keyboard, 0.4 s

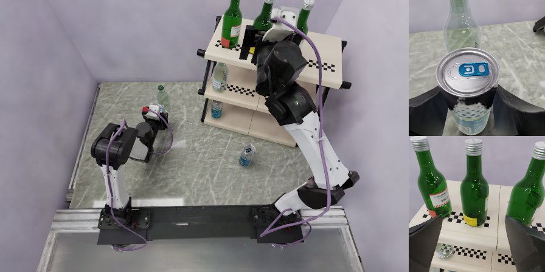R 180 389 548, 13 -13 98, 99 0 -13, 85. L -189 861 637, 20 0 98, 98 0 -20, 52. Camera 949, 2 86 51, 100 -2 0

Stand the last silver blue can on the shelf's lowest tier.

L> d29 r34 s8 i1 l1 x41
